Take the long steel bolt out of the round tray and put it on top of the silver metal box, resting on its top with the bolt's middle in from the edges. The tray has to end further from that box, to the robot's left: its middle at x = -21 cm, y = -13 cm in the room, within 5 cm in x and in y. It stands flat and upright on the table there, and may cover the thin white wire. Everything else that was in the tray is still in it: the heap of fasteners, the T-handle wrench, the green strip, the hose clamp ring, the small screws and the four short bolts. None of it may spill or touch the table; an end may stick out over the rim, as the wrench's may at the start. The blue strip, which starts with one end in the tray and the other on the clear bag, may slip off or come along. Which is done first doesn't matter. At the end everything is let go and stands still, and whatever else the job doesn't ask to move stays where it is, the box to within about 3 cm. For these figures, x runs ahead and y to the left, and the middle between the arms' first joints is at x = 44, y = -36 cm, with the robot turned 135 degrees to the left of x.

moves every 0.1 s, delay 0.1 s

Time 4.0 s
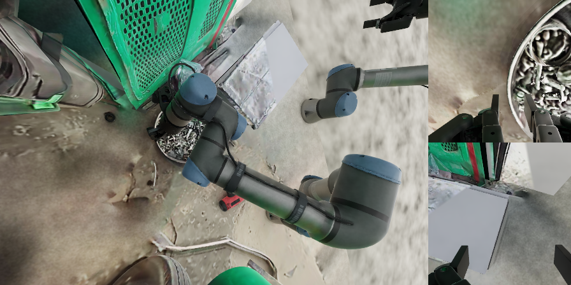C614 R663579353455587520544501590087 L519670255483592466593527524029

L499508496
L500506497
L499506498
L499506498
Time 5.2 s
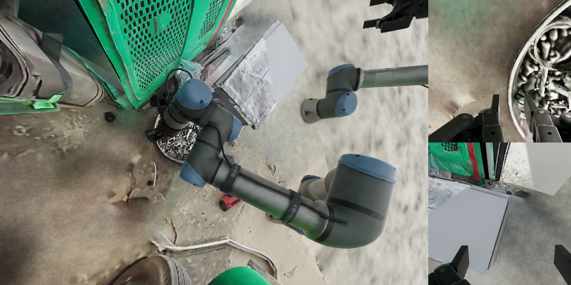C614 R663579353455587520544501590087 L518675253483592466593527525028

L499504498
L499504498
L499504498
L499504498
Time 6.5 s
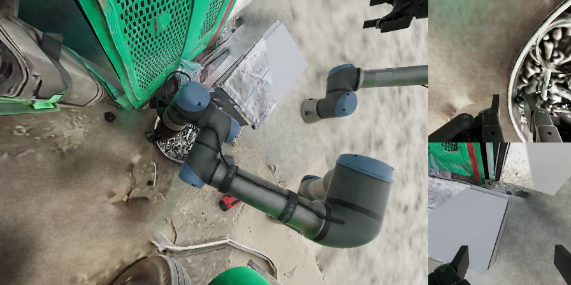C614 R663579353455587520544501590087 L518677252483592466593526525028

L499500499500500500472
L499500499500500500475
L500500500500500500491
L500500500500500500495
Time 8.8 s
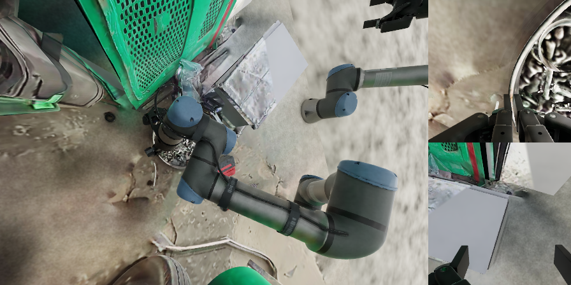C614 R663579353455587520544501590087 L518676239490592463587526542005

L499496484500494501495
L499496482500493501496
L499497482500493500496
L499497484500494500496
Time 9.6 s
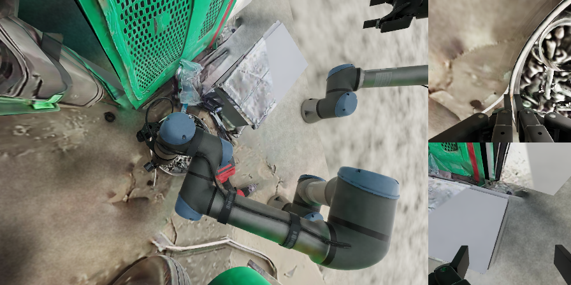C614 R663579353455587520544501590087 L518676229496592462581526553005

L498496484500494501496
L499497484500495501496
L499496485500495501496
L499496484500495501496
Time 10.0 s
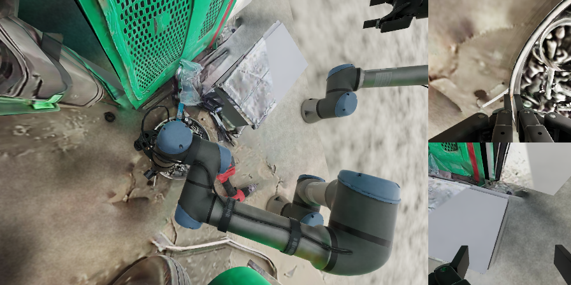C614 R663579353455587520544501590087 L519676223498592462576526560005

L498496486500495501496
L499497487500496500496
L499497489500496500496
L499497489500497501496
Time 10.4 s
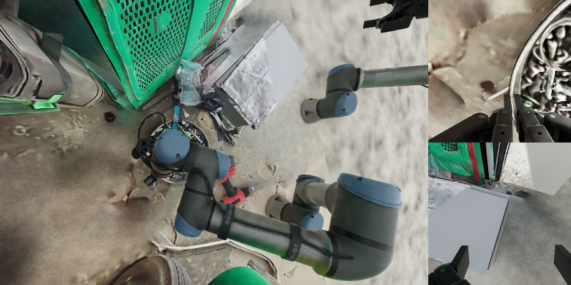C614 R663579353455587520544501590087 L519676218501592462573525564005

L499496490500497501496
L499496491
L499496492500497501496
L498496493
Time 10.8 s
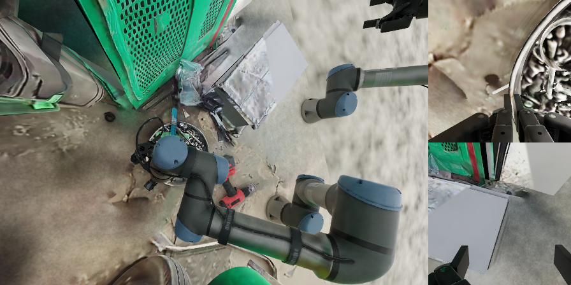C614 R663579353455587520544501590087 L519676215502592462571526566005

L498497493500497501496
L498497494
L499496494
L499497494500499501496
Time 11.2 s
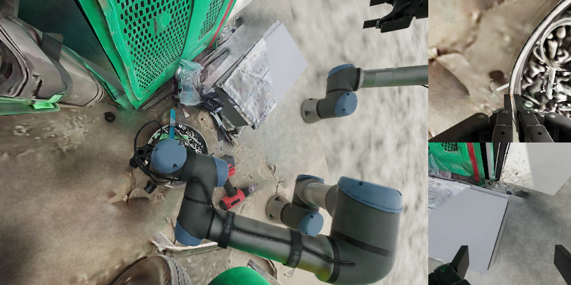C614 R663579353455587520544501590087 L519676213503593462569526568004

L499497495
L498497495500498501496
L498496496
L498496496
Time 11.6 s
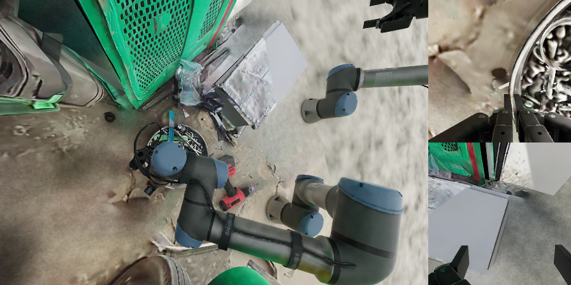C614 R663579353455587520544501590087 L519676212503593462568526569004

L498496496
L499496496499499501496
L499497496
L500499497
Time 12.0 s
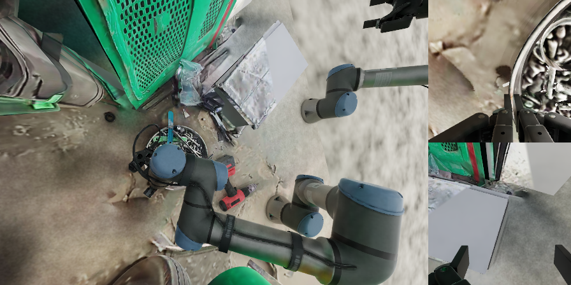C614 R663579353455587520544501590087 L518676211503592462567527569004

hold
L500501499
L499501499
L499502499
L499502499
L500502499
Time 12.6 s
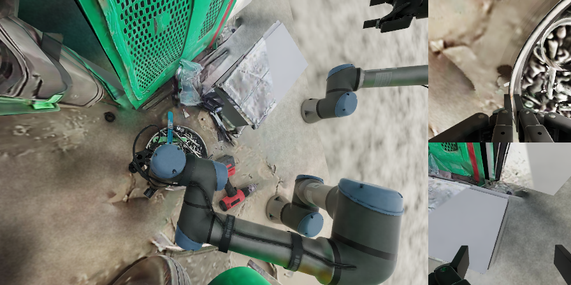C614 R663579353455587520544501590087 L518676210503592462567527569004

hold
hold
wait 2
L500500500500500500524
L500500500500499500524
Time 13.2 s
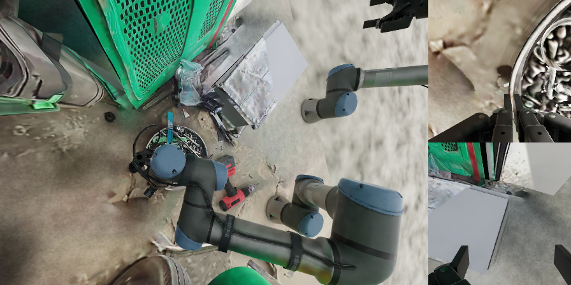C614 R663579353455587520544501590087 L518676210503592462567527569005

L500500500500499500523
L500500501501500499510
L500495503
L500490506
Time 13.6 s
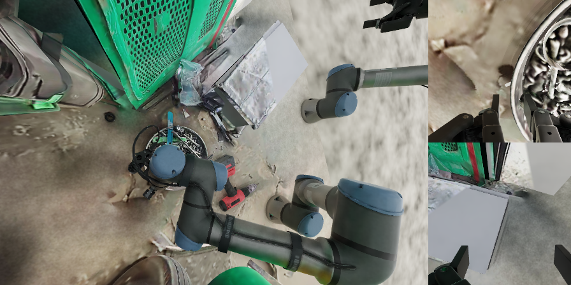C614 R663579353455587520544501590087 L518676210503592462567526569028

L501485508
L500483509
L500483508
L500484508
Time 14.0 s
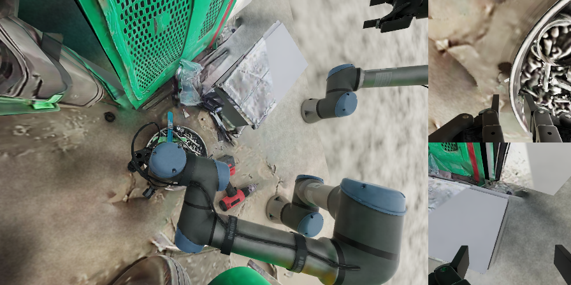C614 R663579353455587520544501590087 L518671212503592462567526569028

L500484508
L500489506
L500494504
L501498502
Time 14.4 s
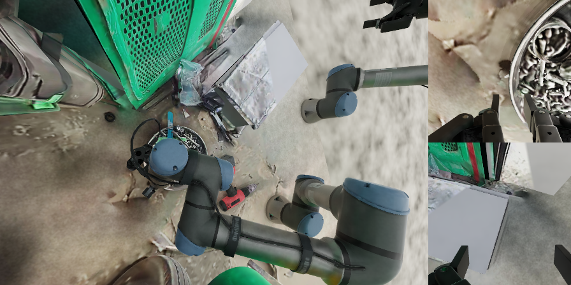C614 R663579353455587520544501590087 L518667214503592462567526569028

L501499502
hold
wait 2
L510501513503499501500
L533503543511498503500
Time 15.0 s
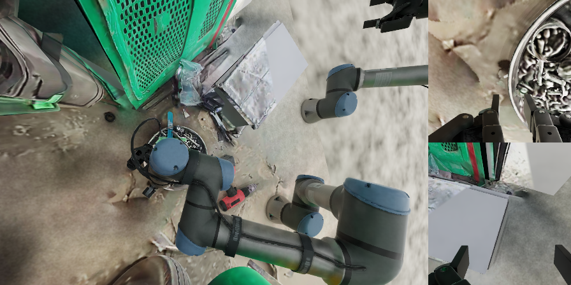C614 R663579353455587520544501590087 L518667215503593463567526570028

L564504577521496504500
L587503596528496504500
L590500589527496502500
L568498562520498501500
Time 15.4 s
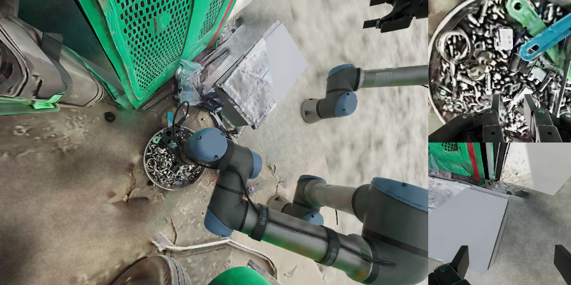C614 R663579353455587520544501590087 L541668241500599487563510577028

L533498528509499500500
L508499507
hold
hold
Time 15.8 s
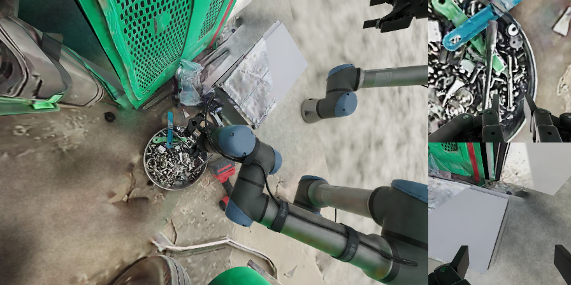C614 R663579353455587520544501590087 L554667252500600500562500579028

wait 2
L500506500500500500490
L500511501500499500490
L500513501500499500491
L501512501
L501511500
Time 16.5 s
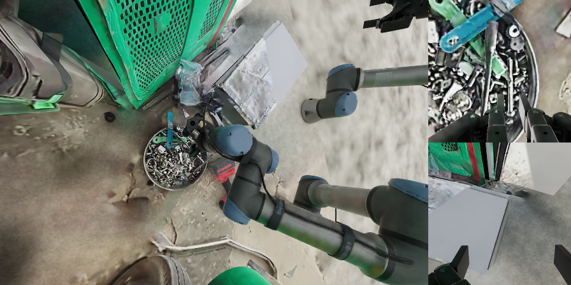C614 R663579353455587520544501590087 L553670253500600500561500579018

L501510501
L500509501
L500508501
L500508500
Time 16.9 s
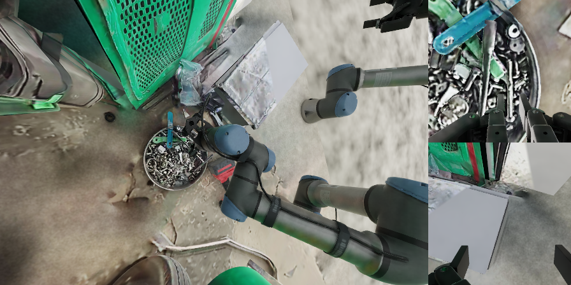C614 R663579353455587520544501590087 L553673253500600500561500579018

L501507500
L501507500500499500500
L501505500
L500504500
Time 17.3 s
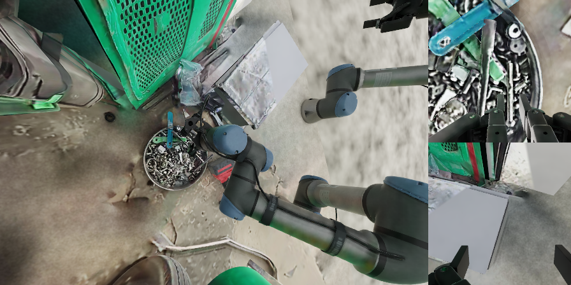C614 R663579353455587520544501590087 L553675253500600500561500579018

L500504500
L500505500
L501505500
L501504499
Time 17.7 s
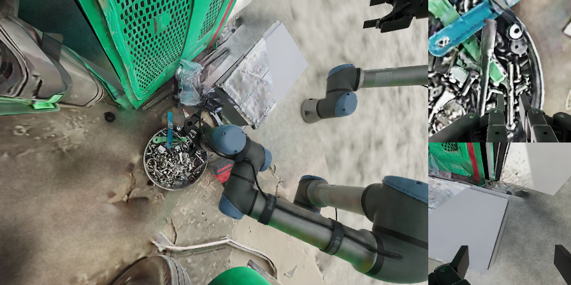C614 R663579353455587520544501590087 L553677253500600500560500580018

L501504499
L500504499
L500504500
L500504500
